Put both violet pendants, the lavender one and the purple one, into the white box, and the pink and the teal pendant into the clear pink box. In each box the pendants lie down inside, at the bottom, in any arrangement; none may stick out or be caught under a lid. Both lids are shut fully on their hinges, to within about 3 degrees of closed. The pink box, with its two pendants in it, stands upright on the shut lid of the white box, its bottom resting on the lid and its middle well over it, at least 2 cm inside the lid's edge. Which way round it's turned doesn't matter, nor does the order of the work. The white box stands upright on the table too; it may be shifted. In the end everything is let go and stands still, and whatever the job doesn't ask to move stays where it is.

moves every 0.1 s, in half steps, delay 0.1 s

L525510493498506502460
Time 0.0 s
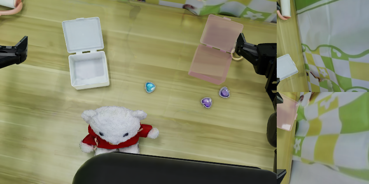C582 R575696314499560580600500501107e569659189 L433665305530560574593499463107e419653191

L549522486497514504460
L564528480497518504460
L566530480497518504480
L568530478497520504492
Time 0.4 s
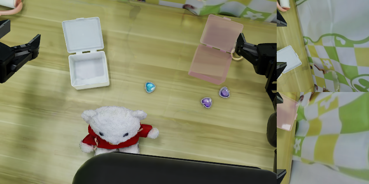C582 R575696314499560580600500501107e569659189 L444670303536562569589501454059e418651190

L544520484496514502500e478490499
L544522484496512502500e478490503
L554526483497516506500
L570532477495520505500
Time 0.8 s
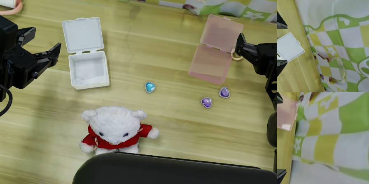C582 R575696314499560580600500501107e569659189 L453673300540565565584502446058e415650189

L545520486496512502500
L545518486498512502500
L555524485499516504500
L568530480497520504500
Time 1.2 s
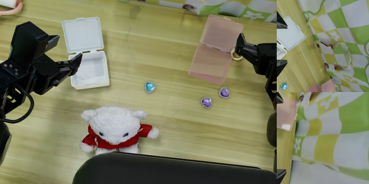C582 R575696314499560580600500501107e569659189 L465679296546567558577503436058e412650192

L545520488497512504500
L545518486497512504500
L557522485499516504500
L566528480497520504500
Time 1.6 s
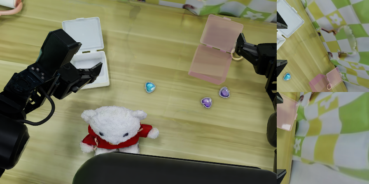C582 R575696314499560580600500501107e569659189 L476684293549570552570504429058e411650197

L543518489498512502500
L543518489498512502500
L557526485497516504500
L566528482497518506500
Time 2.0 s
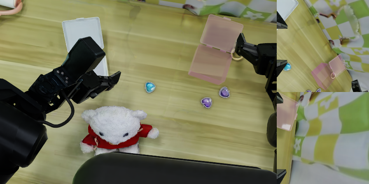C582 R575696314499560580600500501107e569659189 L484688290552572546563503423058e411651202

L543516491499512504500
L545516488498514502500
L557524485497516504500
L566530480497518506500
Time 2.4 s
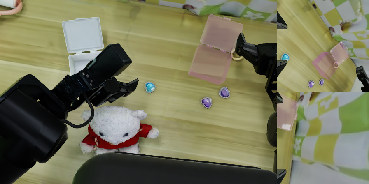C582 R575696314499560580600500501107e569659189 L495693287554575539555504417058e414653209

L545516488498512502500
L545516488498512502500
L557524485497516504500
L566528482497520504500
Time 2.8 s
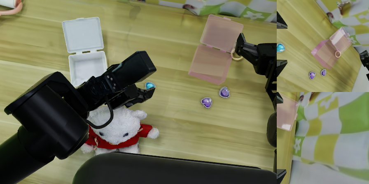C582 R575696314499560580600500501107e569659189 L507698283555578530545503411058e418655217

L543516491499512504500
L545516490499512504500
L557522485499516504500
L566526482499518504500
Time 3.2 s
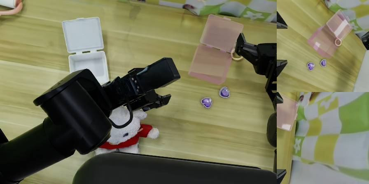C582 R575696314499560580600500501107e569659189 L517703280555580523535502406058e424657224

L545516488498512502500
L545516488498512502500
L551522488499514504500
L553520485499514504500
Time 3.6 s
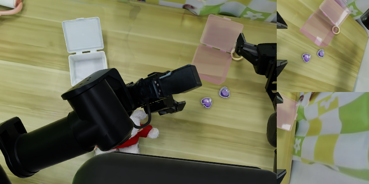C582 R575696314499560580600500501107e569659189 L528708277555582516526501403058e431657229

L541516491498512502500
L528510495498508500500
L520508498500506502500
L521508493500506502500
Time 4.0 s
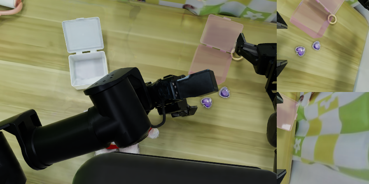C582 R575696314499560580600500501107e569659189 L534711275555583512520501402058e436657233

L521506493498506500500
L518504496498506500500
L514504498
L514504496
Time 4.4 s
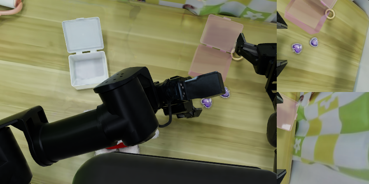C582 R575696314499560580600500501107e569659189 L537712274555583509517500401058e438657236

L512504497500504502500e506494517
L512502497e505494522
L508502501
L504504500
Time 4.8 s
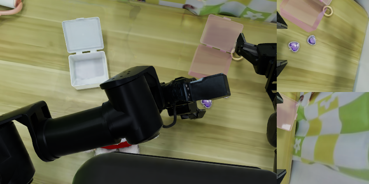C582 R575696314499560580600500501107e569659189 L539713274554584509515500401058e440656238

hold
hold
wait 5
L510516499
L520532498
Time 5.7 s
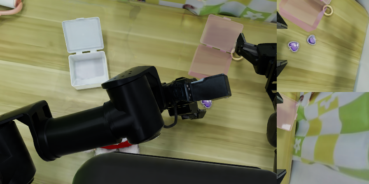C582 R575696314499560580600500501107e569659189 L540714274554583508515500401058e441656238

L526548495498502500500
L526550495
L518542498
L516532502
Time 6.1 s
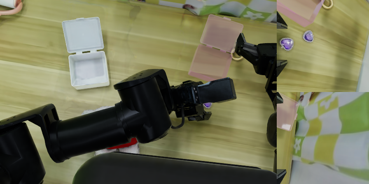C582 R575696314499560580600500501107e569659189 L546723273555583507514499401058e446657237

L514528502
L512524503e512494515
L508520503e508494517
L505514505
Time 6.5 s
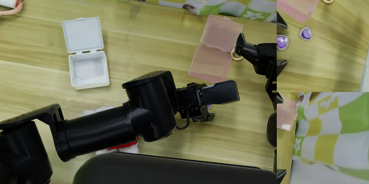C582 R575696314499560580600500501107e569659189 L548728273555583507514499401058e449656238

L506510501
L506510499
L506510501
L504510501
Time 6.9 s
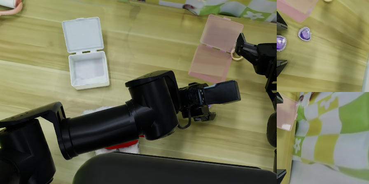C582 R575696314499560580600500501107e569659189 L550730273554584507514499401058e450656239

L506508503e504494516
L502506502e500492518
L499502506
L496502502
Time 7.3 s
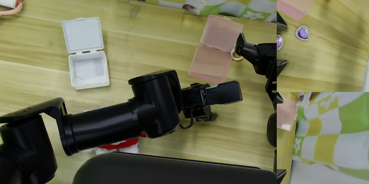C582 R575696314499560580600500501107e569659189 L551731274555583507514500401058e451655241

hold
hold
hold
L498502500500500500464
L498500500500500500464
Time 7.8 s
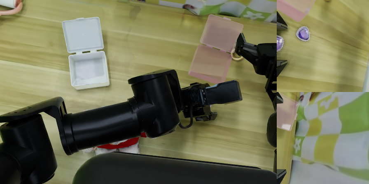C582 R575696314499560580600500501107e569659189 L551731274555583507514500401046e451655241

L498500500500500500476
L496504499500500502490
L498502498500500502490
L498502498500500500490e497496508
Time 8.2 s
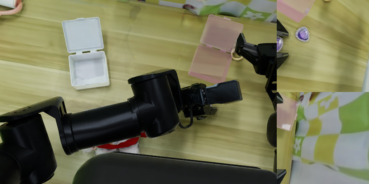C582 R575696314499560580600500501107e569659189 L551730274555583508514500401032e451655242

Le497496508
L496502502
hold
hold
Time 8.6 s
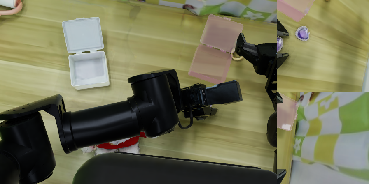C582 R575696314499560580600500501107e569659189 L551730274555583507513500401032e450655242

hold
hold
hold
hold
hold
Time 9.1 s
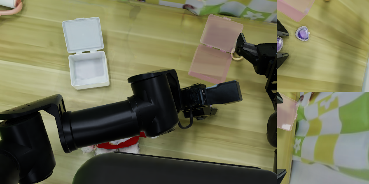C582 R575696314499560580600500501107e569659189 L551730274555583507514500401032e449655242

L484480498
L471458495
L461432497500508498490
L450418500502514498490
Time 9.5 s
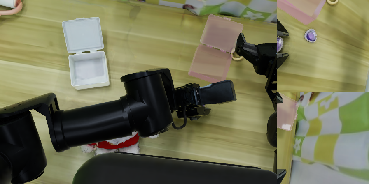C582 R575696314499560580600500501107e569659189 L543725272553585505512499401032e443653245

L441442515506524501490
L450466516506534503490
L449480524509536505490
L451480524508536503490
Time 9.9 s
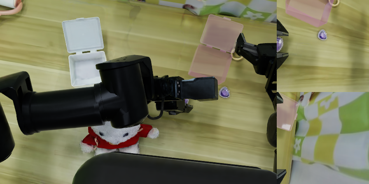C582 R575696314499560580600500501107e569659189 L530718275550586497491502400032e430647253

L446482523506536503490
L446482521507536505490
L448484522509536505490
L450484520509538505490
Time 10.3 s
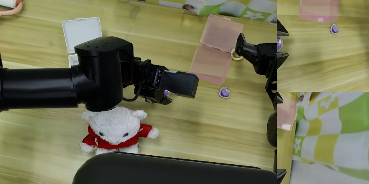C582 R575696314499560580600500501107e569659189 L518716280545589488466505406032e420637261

L446486521507536505490
L446486521507536505490
L444486521507536505490
L446486519505536505490
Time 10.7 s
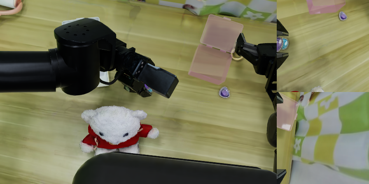C582 R575696314499560580600500501107e569659189 L505714283536591481442506419032e414628265

L446488521505536505490
L446488521507536505490
L444488521507534505490e480478502
L446488519507536505490e484482502
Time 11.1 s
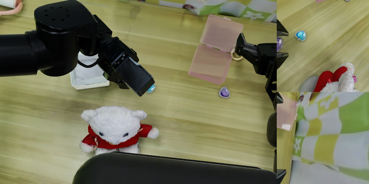C582 R575696314499560580600500501107e569659189 L492712287526594476423506437032e409621267

L448488518505536505490
L448486520505534505490
L446488521507534505490
L450488518507534505490
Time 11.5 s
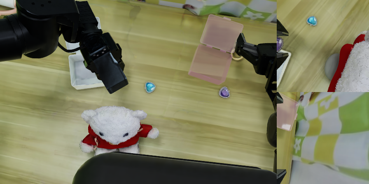C582 R575696314499560580600500501107e569659189 L480711291516595475409504458032e406617268

L471492512502522504490
L477492511502516504490
L477492507502520502490
L479492507502518502490
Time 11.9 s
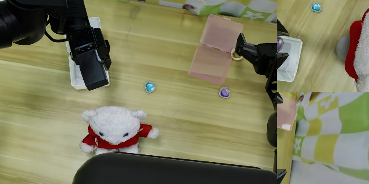C582 R575696314499560580600500501107e569659189 L473710294510596475404502471032e406615269

L483494506502514502490
L492494503502512502490
L494496503500510502490
L496496500500510500490
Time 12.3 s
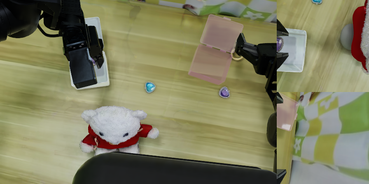C582 R575696314499560580600500501107e569659189 L469709295505597476402500479032e405613270

L496496500502510500490
L498494500502510500490
L496494500500508500490
L496496500500508500490
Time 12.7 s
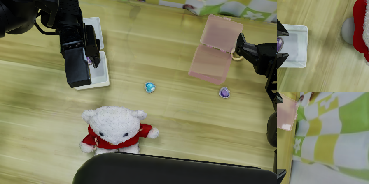C582 R575696314499560580600500501107e569659189 L466709296504597476401500484032e405612270

L500496500500506500490
L504496498
L508496497e500508496
L507498495
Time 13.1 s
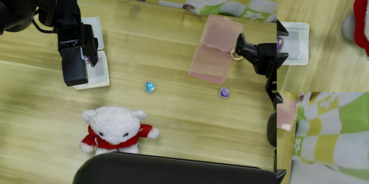C582 R575696314499560580600500501107e569659189 L465709297502597477401499486032e405612270

L509498495
L507498495
L506498497
L506498497
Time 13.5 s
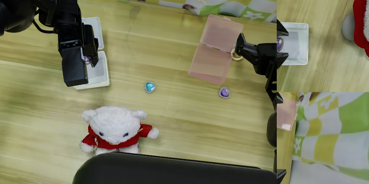C582 R575696314499560580600500501107e569659189 L466709296503597476401499486032e405613270

L504498500
hold
hold
hold
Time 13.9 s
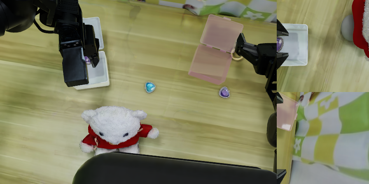C582 R575696314499560580600500501107e569659190 L466708296503597476401500487032e405613270

hold
R495510505492502501460 L500514498
R489522509484504500460 L498526496500502500490
R476528499478506501460 L495536495
R468534482472508501480e499502540 L496540497
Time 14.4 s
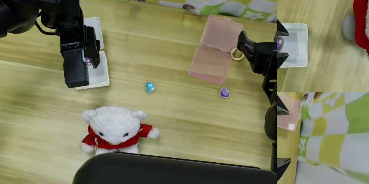C582 R574701313501567574600500499072e568659193 L466712296503597477401500487032e406615270

R467530462474506503493e502500516 L498536496
R478522450480504500500 L498532496
R477522440482506500500 L498532496
R474524435482504502500 L496530499
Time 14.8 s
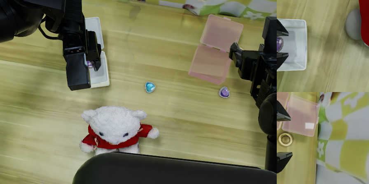C582 R568707305504579561600500493059e566660195 L466718296503597476401500487032e409617270

R476522432484504502500e498498468 L496526500
R477522430484504502500e502496464 L496526502
R489520429486502500500 L498524502
R488514439490502501500 L496520500
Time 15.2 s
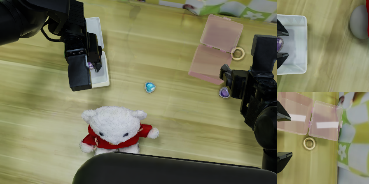C582 R563711290505586550600500491059e564659188 L466724296503597476401500487032e412620271

R485512447492502501500 L496516500
R488510455494502501500 L496512500
R492508469e517494478 L498508500
R493508475496502500500e526494483 L498508500
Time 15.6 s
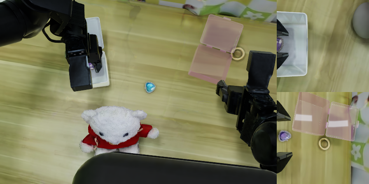C582 R560713281504588547599502489059e562658182 L466726297503597476401500487032e414621271

R505508475494502499500 L498510500
R499506478 L498510498
R498504484 L498508498
R496504486e521496489 L498506498
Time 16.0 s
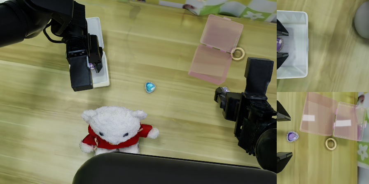C582 R560714277505589545599501488059e565657180 L466728297503597476401500487032e415622271

R496504486498500500500e527496493 L498506500
R504506483 L496506500
R498504486496500499500 L496506499
R497502490 L498504498
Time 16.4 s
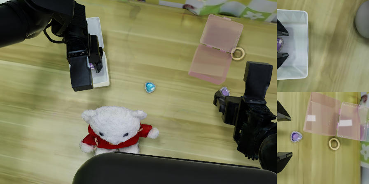C582 R560714275505590543599500488059e568657178 L466728297503597476401500487032e416622271

R496500497e522496497
Re524496497
R506504497
hold
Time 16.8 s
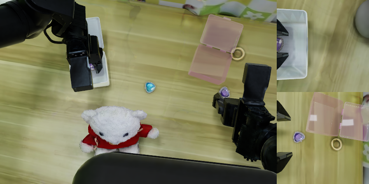C582 R559714274505590543599500488059e570656178 L466729297503597476401500488032e416622271

hold
hold
hold
hold
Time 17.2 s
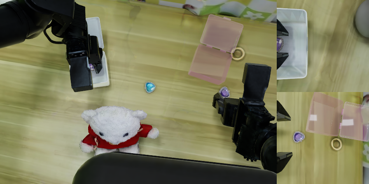C582 R559714274505590543599500488059e570656178 L466729297503597476401500488032e416622271

hold
R503518508 L500500500500502500514
R504536516 L500500500500502500506
R504546518 L500478500
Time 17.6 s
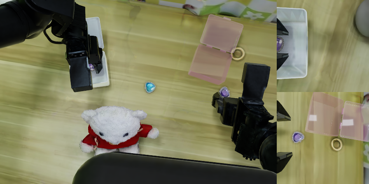C582 R560718276505590543599500488059e572656179 L466729296503597476401500488039e415621271

R504548520e539498521 L500456498
R504540518e539496521 L502442502
R510530513 L504444501
R501520512 L502452502
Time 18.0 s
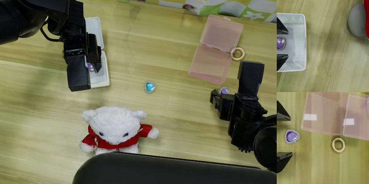C582 R560726279505590543599500488059e577656182 L466719296502597476401499488038e411618270

R501516510 L502460502
R501512508 L502472502
R501510508e517498508 L502476502
R501508506e519496508 L500478502
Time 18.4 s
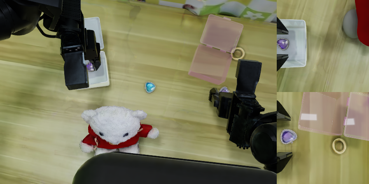C582 R560729280505590543599500488059e578656184 L466714295502597476401499489038e408615270

R505508505 L502480504
R503506506 L502484502
R501504506 L500486502
R501504506 L500486502
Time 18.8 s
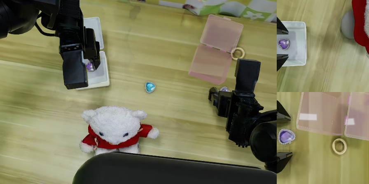C582 R561731281505590543599500488059e580656186 L466711295502597476401499489038e406614270

R500504504 L502484502
R500504504e513496504 L502486502
R500502504e513496504 L500490502
R504500501 L500494502
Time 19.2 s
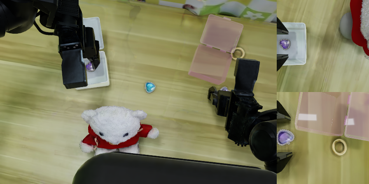C582 R561732281505590543599500488059e581656186 L466709295502597476401499489038e405613270

L500496502
L500498502
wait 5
R500500502500500500463
R500500502500500500463
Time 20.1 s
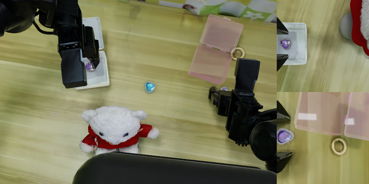C582 R561731282505590543599500488048e581656187 L466708295502597476401500488038e405613269

R502502500500500500475
R501506494500500500491
R501506494498500500492
R499506492498500500492
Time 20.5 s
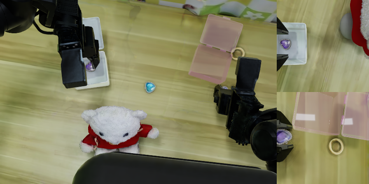C582 R561731283505590544599501488031e581656186 L466708295502597476401500488038e405613269

R499506492
R499506494
R499506494
R499506494
R499506494
R499506494
R499506494
R499506494
R499506494
R499506494
R499506494
R498484482
R497462472
R479438474500496500490
R465428476500494500490
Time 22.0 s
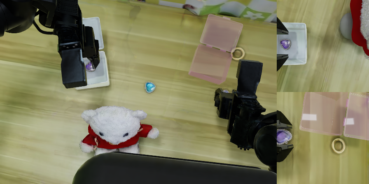C582 R560724278505590543599499489031e581656184 L466708295502597476401500488038e405613269

R443456499502490502490
R434490520502488502490
R429502527500486502490
R429500531502486502490e492510547
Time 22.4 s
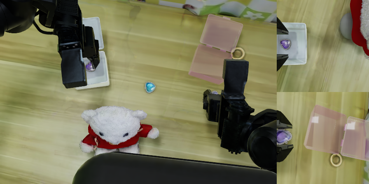C582 R547720279501590543600500498031e577657186 L466708295502597476401500488038e405613269

R429500533502488500490e494508549
R431502531502486500490
R427500533502486502490
R427500533502486502490
